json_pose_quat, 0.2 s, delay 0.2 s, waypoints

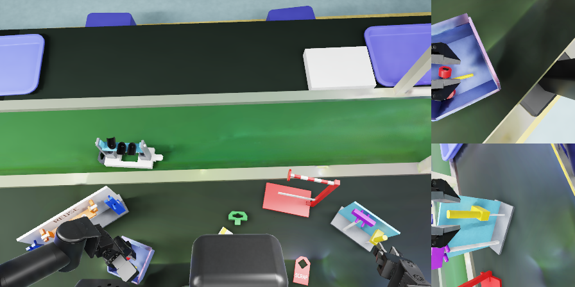R 171 -473 180, 56 -18 -81, 30 95 0, 34. L 146 337 53, -18 -18 -97, -71 70 0, 22. Camera 76 23 1252, 38 2 -92, 1 -100 -2
{"right": {"position": [0.171, -0.473, 0.180], "rotation": [0.303, 0.147, 0.940, -0.047], "gripper": 0.034}, "left": {"position": [0.146, 0.337, 0.053], "rotation": [0.118, 0.385, -0.914, 0.050], "gripper": 0.022}}

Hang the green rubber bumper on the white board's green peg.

{"right": {"rotation": [0.302, 0.147, 0.941, -0.046]}, "left": {"position": [0.146, 0.337, 0.064], "rotation": [0.117, 0.386, -0.913, 0.052]}}
